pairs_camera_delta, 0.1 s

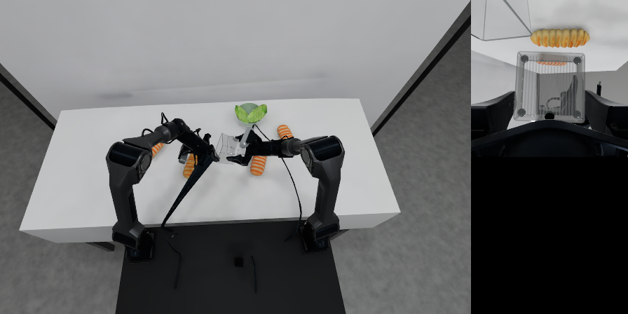R -9 -33 1039, -87 0 49, -26 85 -46, 85. L -80 7 1047, 59 48 64, -15 85 -50, 2. Camera 1071, 1 -48 -87

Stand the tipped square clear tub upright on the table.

R: position x=-2 y=-1 z=-4 rotation rx=+0.0 ry=-0.6 rz=+0.2 grip=+15 | L: position x=+0 y=+0 z=+2 rotation rx=+1.0 ry=-0.4 rz=+0.6 grip=-2
